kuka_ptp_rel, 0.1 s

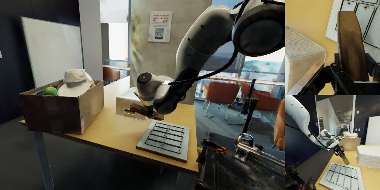R joints 19 53 -33 -98 -26 153 -3, 689 -210 167, 13 -61 -79, -39 70 -60, 47. Camera 352 525 559, 46 -83 -32, -86 -50 5

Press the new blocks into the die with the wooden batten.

PTP_REL {A1 -1.19, A2 1.98, A3 1.82, A4 3.89, A5 -1.87, A6 -2.15, A7 -8.53}
GRIP(6.6)
